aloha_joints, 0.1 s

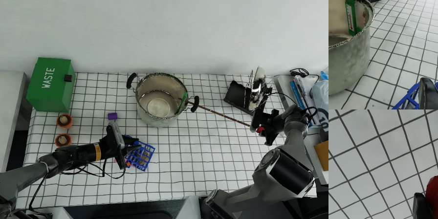R joints -43 96 -69 1 55 -110, 259 -545 135, 15 -15 -98, 89 -42 20, 30. L joints -35 90 -31 55 -44 -32, 224 -24 154, 25 -89 -37, -96 -28 3, 18. Camera -1 12 864, 44 -19 -88, -10 -98 16
[-0.618, 1.577, -0.549, 0.957, -0.774, -0.554, 0.18, -0.745, 1.684, -1.201, 0.024, 0.952, -1.915, 0.30]

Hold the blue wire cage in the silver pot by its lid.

[-0.621, 1.527, -0.570, 1.002, -0.737, -0.625, 0.00, -0.745, 1.684, -1.201, 0.024, 0.952, -1.915, 0.00]
